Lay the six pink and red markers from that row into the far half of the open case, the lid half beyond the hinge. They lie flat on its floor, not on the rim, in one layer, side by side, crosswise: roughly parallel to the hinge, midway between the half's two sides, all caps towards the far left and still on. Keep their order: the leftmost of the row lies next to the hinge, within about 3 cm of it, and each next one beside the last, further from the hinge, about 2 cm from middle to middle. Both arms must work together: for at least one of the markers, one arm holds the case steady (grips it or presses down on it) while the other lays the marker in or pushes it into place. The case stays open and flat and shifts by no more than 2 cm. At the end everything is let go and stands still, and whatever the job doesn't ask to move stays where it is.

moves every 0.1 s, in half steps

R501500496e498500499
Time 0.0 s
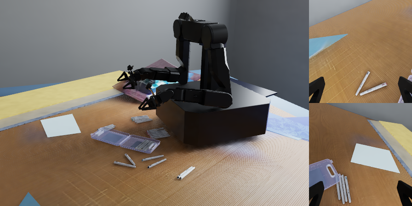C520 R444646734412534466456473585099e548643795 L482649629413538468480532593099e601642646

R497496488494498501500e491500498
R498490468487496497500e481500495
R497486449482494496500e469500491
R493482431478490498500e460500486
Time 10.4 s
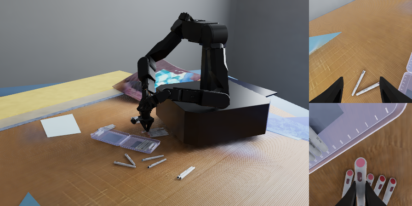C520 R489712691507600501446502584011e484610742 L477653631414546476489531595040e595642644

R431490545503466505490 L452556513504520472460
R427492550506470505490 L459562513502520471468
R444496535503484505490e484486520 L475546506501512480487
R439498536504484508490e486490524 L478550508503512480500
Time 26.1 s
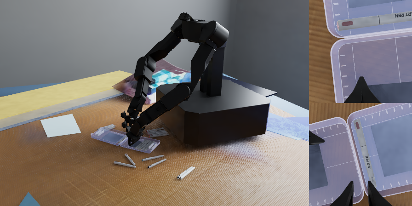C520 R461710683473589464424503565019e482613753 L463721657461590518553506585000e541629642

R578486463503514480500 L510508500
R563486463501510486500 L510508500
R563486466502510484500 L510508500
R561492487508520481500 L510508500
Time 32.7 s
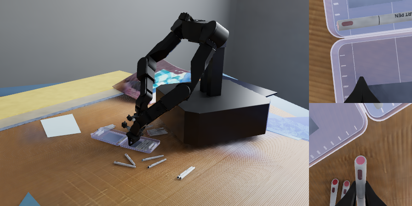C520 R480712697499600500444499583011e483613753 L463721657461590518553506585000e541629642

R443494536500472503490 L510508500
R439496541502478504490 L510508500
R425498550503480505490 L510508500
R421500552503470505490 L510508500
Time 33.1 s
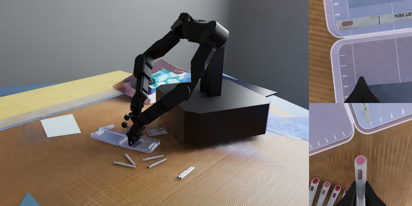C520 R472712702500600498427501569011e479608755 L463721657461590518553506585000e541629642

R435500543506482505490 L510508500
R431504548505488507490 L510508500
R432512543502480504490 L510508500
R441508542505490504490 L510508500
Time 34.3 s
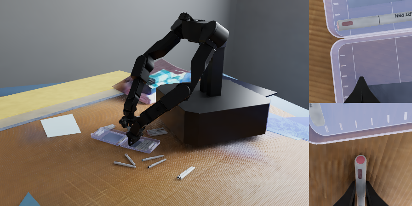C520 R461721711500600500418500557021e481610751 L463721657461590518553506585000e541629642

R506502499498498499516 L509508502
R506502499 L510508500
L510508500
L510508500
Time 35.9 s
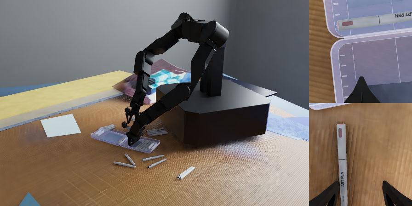C520 R463716725475592469419498558059e479609782 L463721657461590518553506585000e541629642

R536496531478500511500 L510508500
R529494505480500509500 L510508500
R528492484482498506500 L510508500
R518496468486498504500 L510508500
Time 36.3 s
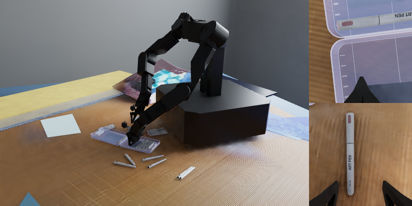C520 R469717727469585458418498557059e483611789 L463721657461590518553506585000e541629642

R510502467489498501500 L510508500
R504502470490500503500 L510508500
R497504478 L510508500
R490506490 L510508500
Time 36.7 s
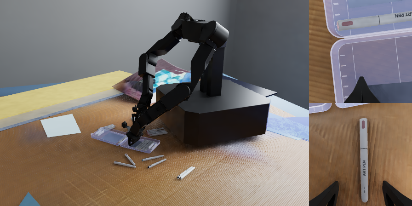C520 R471718723469583454417501556059e484614787 L463721657461590518553506585000e541629642

R485506493498502503500 L510508500
R487506497499502502487 L510508500
R499510502500500500487 L510508500
R500510503500500500493 L510508500
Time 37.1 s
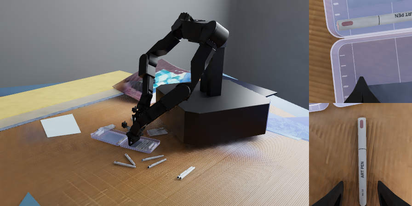C520 R471719723468583453417500556046e484615786 L463721657461590518553506585000e541629642

R499506502 L510508500
R496502499 L510508500
R495500496 L510508500
R492500497 L510508500
R492500497 L510508500
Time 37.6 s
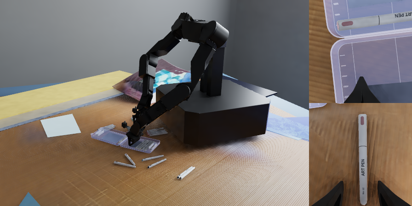C520 R471720723469583454417500556046e485615786 L463721657461590518553506585000e541629642

R494500498 L510508500
R497498498 L510508500
R497498498 L510508500
R497498498 L510508500
R497498498 L510508500
L510508500
L510508500
L510508500
L510508500
R502504507504500498484 L510508500
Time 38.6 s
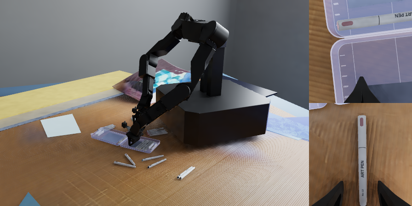C520 R471720723469583454417500556041e485615786 L463721657461590518553506585000e541629642

R506508512508500496484 L510508500
R504506508504500498463 L510508500
R502502501500500500471 L510508500
R502502501502500501486 L510508500
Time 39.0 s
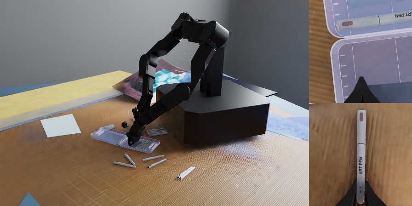C520 R471721724469584456418500557011e485615786 L463721657461590518553506585000e541629642

R503502502501500498490 L510508500
R504502501501498498490 L510508500
R500500503500500500490 L510508500
R483478512500500503490 L510508500
R465454521502502504490 L510508500
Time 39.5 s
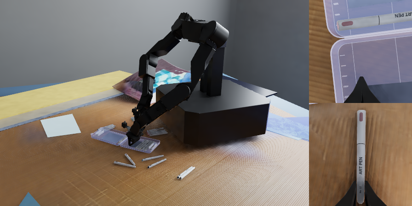C520 R470720724469584456418499557011e484614786 L463721657461590518553506585000e541629642

R464440507499500504490 L510508500
R467442490498496503490 L510508500
R480456454496490499490 L510508500
R480464435496488499490 L510508500
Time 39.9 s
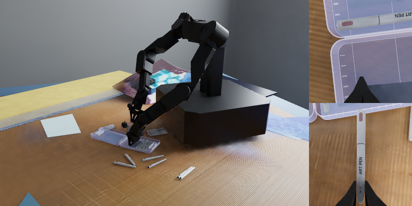C520 R462711723468584457417497556011e480608788 L463721657461590518553506585000e541629642

R471468424496490499490 L510508500
R459474429496492502490 L510508500
R440478447498496503490 L510508500
R431480458500498503490 L510508500
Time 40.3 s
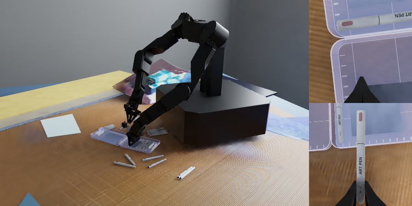C520 R457707710473584453413500550011e477606779 L463721657461590518553506585000e541629642

R442482470 L510508500
R446484462499498504490 L510508500
R449492455500496500490 L510508500
R436492449500496503490 L510508500
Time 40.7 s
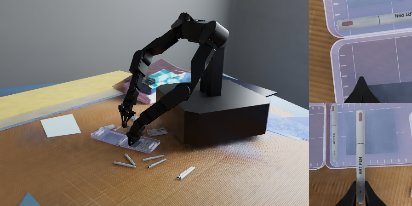C520 R449706702475584452411500546011e475605771 L463721657461590518553506585000e541629642

R436490452 L510508500
R441496466502500504490 L510508500
R453500476 L510508500
R458498479500502503490 L510508500
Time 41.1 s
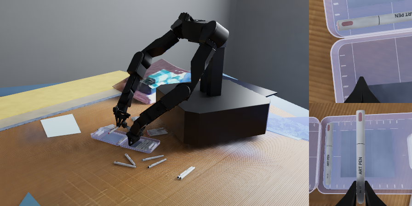C520 R442707694476584451410499544011e476605759 L463721657461590518553506585000e541629642

R479506488 L510508500
R491514498502502501490 L510508500
R506520502502500497490 L510508500
R513520503 L510508500
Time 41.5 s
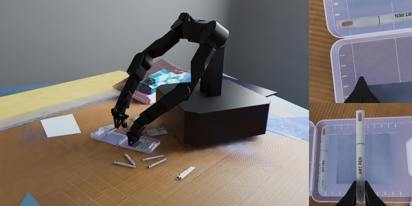C520 R440708693475584452410499544011e477606755 L463721657461590518553506585000e541629642

R513518503 L510508500
R510516503501498498490 L510508500
R509516502 L510508500
R510516500 L510508500
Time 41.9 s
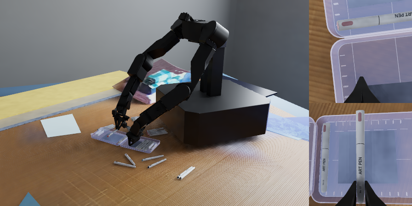C520 R441711692476584452410500544011e479608753 L463721657461590518553506585000e541629642

R511516499 L510508500
R512514502 L510508500
R509512502 L510508500
R506508502 L510508500
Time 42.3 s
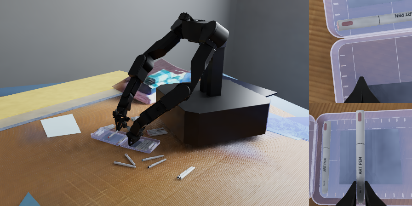C520 R442712692476584452410500544011e480609752 L463721657461590518553506585000e541629642

R506508502 L510508500
R507506501 L510508500
R506506502 L510508500
R508506503 L510508500
R508506503 L510508500
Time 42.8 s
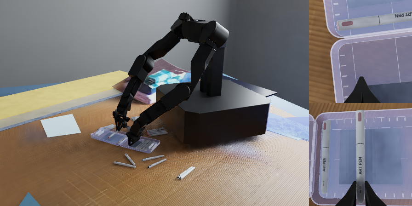C520 R442713692476585452410500544011e480609752 L463721657461590518553506585000e541629642

R506504502 L510508500
R504502501 L510508500
L510508500
L510508500
L510508500
L510508500
L510508500
R508506496 L510508500
R516512490 L512510502
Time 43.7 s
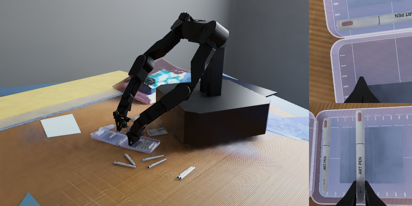C520 R443713692477585452410500544011e480610752 L463721657461590518553506585000e541629642

R528520484 L513510500
R529520480 L513510500
R514514488 L513510500
R505510497 L513512500
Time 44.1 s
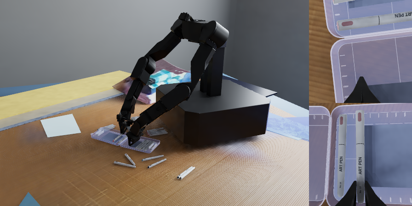C520 R449717689478585451410501543011e483612749 L463721657461590518553506585000e541629642

R501508498 L513510500
R507510498 L513510500
R509508495 L513510500
R507508495 L513510500
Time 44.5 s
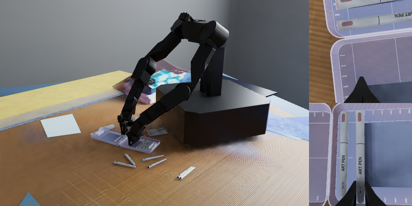C520 R450718688478585452410501543011e484613748 L463721657461590518553506585000e541629642

R507508495 L513510500
R505508497 L513510500
R505506497 L513510500
R501504498 L513510500
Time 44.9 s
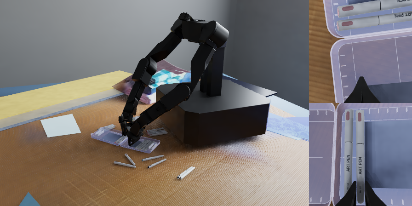C520 R452719688478585452410501543011e485614747 L463721657461590518553506585000e541629642

L513510500
L513510500
L513510500
L513510500
L513510500
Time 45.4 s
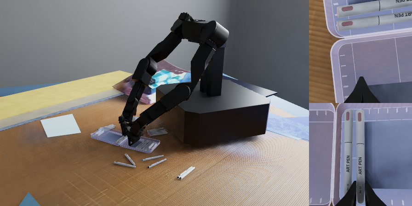C520 R452719687478585452410501543011e485614747 L463721657461590518553506585000e541629642

L513510500
L513510500
L513510500
L513510500
L513510500
L513510500
L512510502
L513510500
R500500500501500498514 L513510500
R500500500501500498508 L513510500
R497500500500500500506 L513510500
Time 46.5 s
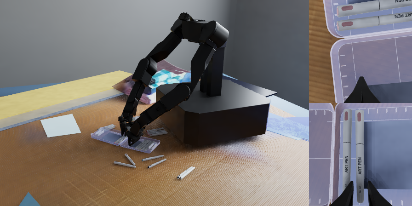C520 R451719688477585452410500543019e485614747 L463721657461590518553506585000e541629642

L513510500
L514510501
L513510500
R496492489493500502500 L513510500
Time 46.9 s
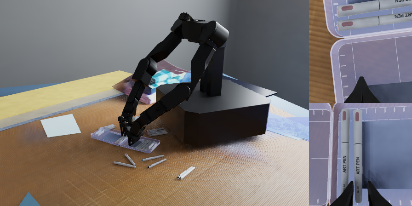C520 R451719687476584452410500544019e485614747 L463721658461590518553506585000e541629642

R491484480486502504500 L513512500
R485474470477502510500 L513510500
R481466462470502512500 L513510500
R471458485484502508500 L513510500
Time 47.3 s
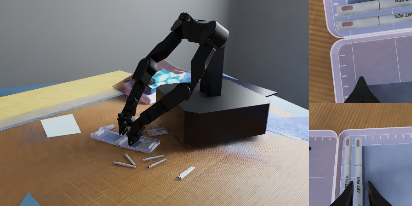C520 R448714682471574440410500544019e485614747 L463721658461590518553506585000e541629642

R457452509498504506500 L513510500
R479450507501508498500 L513510500
R499454504505514491500 L513510500
R555480492502514481500 L513510500
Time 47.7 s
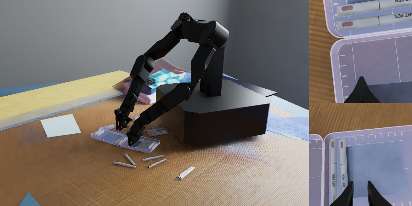C520 R444709686466578448415498552019e480610754 L463721658461590518553506585000e541629642

R584498490505514478500 L513510500
R575504493502510481500 L513510500
R565498498503512480500 L513510500
R550492511511522480500 L513510500
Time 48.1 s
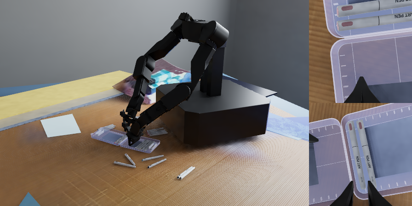C520 R457710687471586459422503562019e481612756 L463721658461590518553506585000e541629642

R558482488506518482500 L513510500
R580484464503512480500 L513510500
R568488462501508483500 L513510500
R565488467501510483500 L513510500
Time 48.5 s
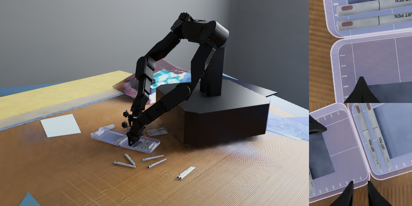C520 R467710686476592468430506571019e482613756 L463721658461590518553506585000e541629642

R560490489508520481500 L513510500
R564494500510522477500 L513510500
R572496493510520477500 L513510500
R571496488510520477500 L513510500
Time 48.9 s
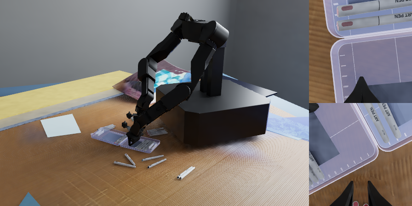C520 R477711689484597484445505583019e485615754 L463721658461590518553506585000e541629642

R571498488509522476500 L513512500
R559502496511524480500 L513510500
R554508502513524480500 L513510500
R534504496506514487500 L513510500
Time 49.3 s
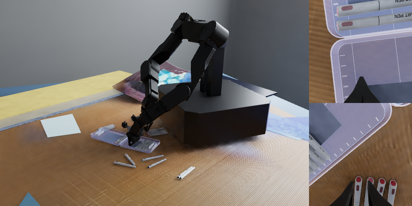C520 R489712689496600495459503591019e488619750 L463721658461590518553506585000e541629642

R516508505503512492500 L513510500
R511512522509516492500 L513510500
R513514523509514492500 L513510500
R515510504502506494500 L513512500
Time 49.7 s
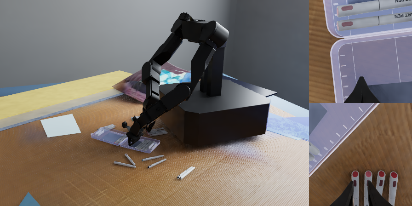C520 R492714693500600501466499594019e490620749 L463721658461590518553506585000e541629642

R515506491 L513510500
R513504490 L513510500
R512504492 L513510500
R509506492 L513510500
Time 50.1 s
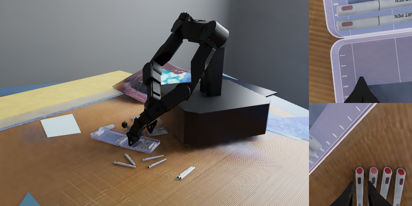C520 R495715692501600501466500594019e492622748 L463721658461590518553506585000e541629642

R507508495 L513510500
R507510501500500500500 L513510500
R503506502 L513510500
L513510500
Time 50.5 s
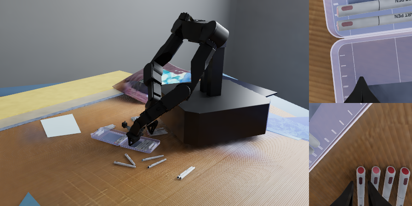C520 R496717692501600501466499594019e493622748 L463721658461590518553506585000e541629642

L513510500
L513510500
L513510500
L512510502
L513510500
L513510500
L513510500
L513510500
L513510500
L513510500
L513510500
L513510500
R506504502 L513510500
R509508505 L513510500
R515512507 L513510500
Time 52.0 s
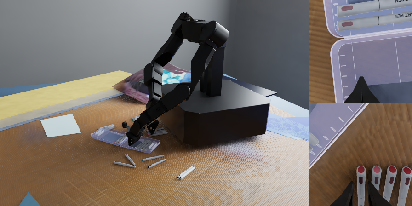C520 R497718692501600501466500594019e494623748 L463721658461590518553506585000e541629642

R517512508 L513510500
R513510506 L513510500
R513510503498502499500 L513512500
R510508500 L513510500
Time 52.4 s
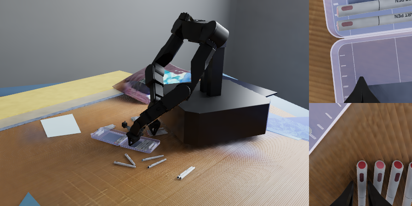C520 R501720693501600500466500594019e496625749 L463721658461590518553506585000e541629642

R510508503 L513510500
R511508506 L513512500
R509508507502498501500 L513510500
R505504507502498501481 L513510500
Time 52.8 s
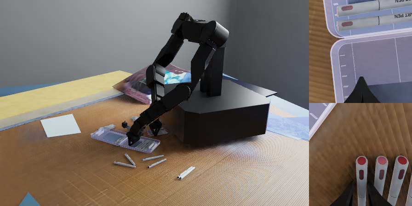C520 R503722694501600500466500594015e497626749 L463721658461590518553506585000e541629642

R500502503502500501481 L513510500
R500500500500500500489 L513510500
R500500500500498500489 L513510500
R500502503502498501489 L513510500
R476482489498498503490 L513510500
R453464476496498505490 L513510500
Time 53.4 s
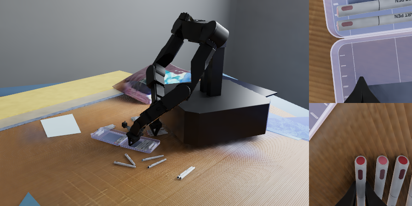C520 R502721694502600500466500594011e496626749 L463721658461590518553506585000e541629642

R431456494498500506490 L513510500
R422458517499502507490 L513510500
R454474522 L513510500
R455480531502486501490 L513510500
